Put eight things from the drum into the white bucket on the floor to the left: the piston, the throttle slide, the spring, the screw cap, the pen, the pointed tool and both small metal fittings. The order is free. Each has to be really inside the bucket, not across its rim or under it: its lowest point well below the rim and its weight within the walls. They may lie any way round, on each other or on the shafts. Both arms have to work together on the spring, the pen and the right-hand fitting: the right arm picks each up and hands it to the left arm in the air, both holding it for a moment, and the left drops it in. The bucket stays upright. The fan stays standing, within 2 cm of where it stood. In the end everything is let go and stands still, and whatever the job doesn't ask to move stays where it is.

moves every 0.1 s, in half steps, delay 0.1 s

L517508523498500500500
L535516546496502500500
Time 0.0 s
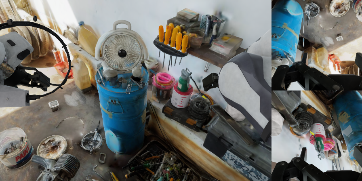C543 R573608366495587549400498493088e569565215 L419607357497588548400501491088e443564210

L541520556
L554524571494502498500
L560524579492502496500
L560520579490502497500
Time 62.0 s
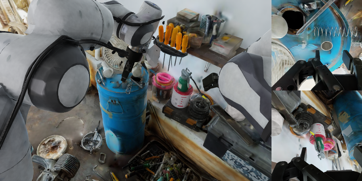C543 R573608366495587549400498493088e569565215 L490639419470595507480501402047e457550310

L490486509505498510500
L490486509505498510500
L490484509505498510500
L490486509505498510500
L494486506502498508500
L494488506502498508500
L494488506502498508500
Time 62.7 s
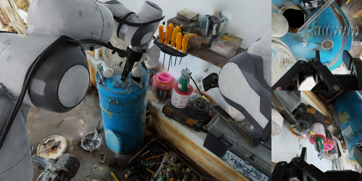C543 R573608366495587549400498493088e569565215 L489638419469595507480501402047e457550310

L494490506502498508500
L496490506502498506500
L496490506502498506500
L498492504
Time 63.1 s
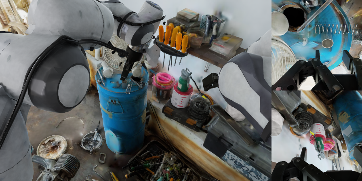C543 R573608366495587549400498493088e569565215 L489638419468594508480501402047e457550310

L496494504
L496494504
L496496504
L496494504
L496494504
L496494504
L496494504
L496494504
L498496502
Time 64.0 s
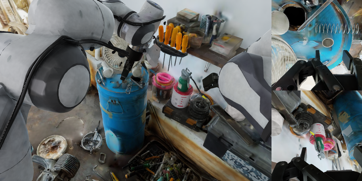C543 R573608366495587549400498493088e569565215 L489637420467594508481502402047e457550310

hold
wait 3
L500522500
L502538500
L502540500
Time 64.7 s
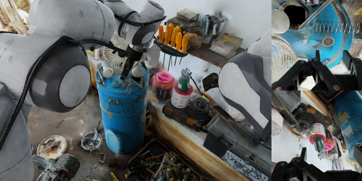C543 R573608366495587549400498493088e569565215 L488638420466594508481501402047e458551311

L502546500
L502544500
L500540498
L500530496
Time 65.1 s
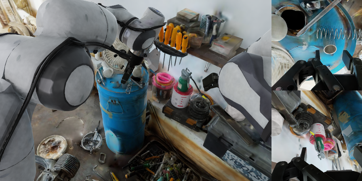C543 R573608366495587549400498493088e569565215 L489644420465593507482500402047e458552313

L498526496
L498522496
L498522496
L496520496
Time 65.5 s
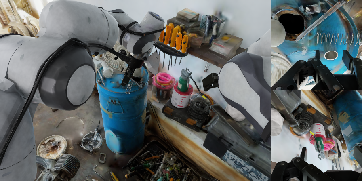C543 R573608366495587549400498493088e569565215 L489647420465593507481500402047e459553313

L496520496
L496522496
L496518496
L496514498
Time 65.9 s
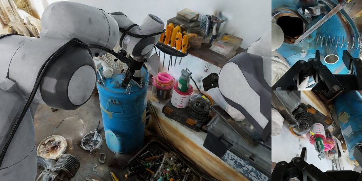C543 R573608366495587549400498493088e569565215 L489650420465593507481500402047e459553314

L496508498
L496506498
L496504498
L496504498
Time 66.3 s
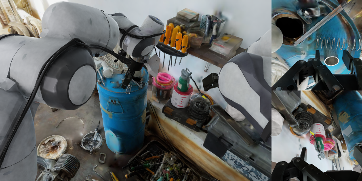C543 R573608366495587549400498493088e569565215 L490650420465594507481501402047e459553314

L494504496
L494500496
L494498494
L496494494
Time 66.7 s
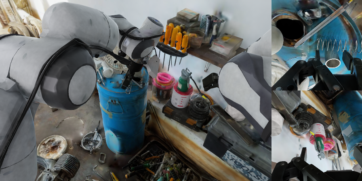C543 R573608366495587549400498493088e569565215 L489652420466594508481501402047e459553314

L496494494
L496492494
L496492494
L496492494500500500460
L496492494500500500460
L496492494500500500460
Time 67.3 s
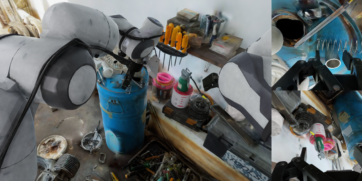C543 R573608366495587549400498493088e569565215 L489652420466594508481501402030e459553314

L496492494500500500468
L496494494500500500474
L496494494500500500474
L498494494500500500474
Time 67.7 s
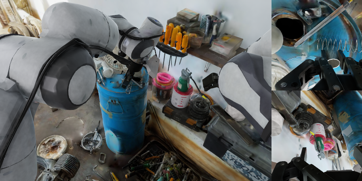C543 R573608366495587549400498493088e569565215 L489652420466594508481501402026e459553314

L498494494
L500494496
L500496496
L500496496
L500480496
L500466496
L494444496
L486428493
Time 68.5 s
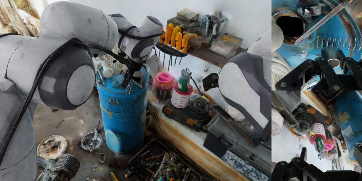C543 R573608366495587549400498493088e569565215 L488648420466594509482503402026e458552312

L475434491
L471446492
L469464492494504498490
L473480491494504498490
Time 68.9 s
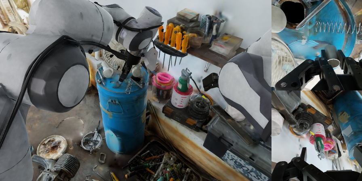C543 R573608366495587549400498493088e569565215 L485640420465593510483504402026e457550309

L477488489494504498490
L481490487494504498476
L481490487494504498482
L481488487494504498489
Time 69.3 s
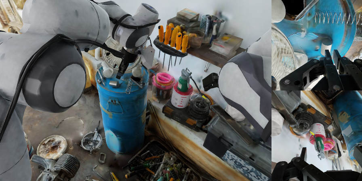C543 R573608366495587549400498493088e569565215 L482638420465593510483504402003e455549308

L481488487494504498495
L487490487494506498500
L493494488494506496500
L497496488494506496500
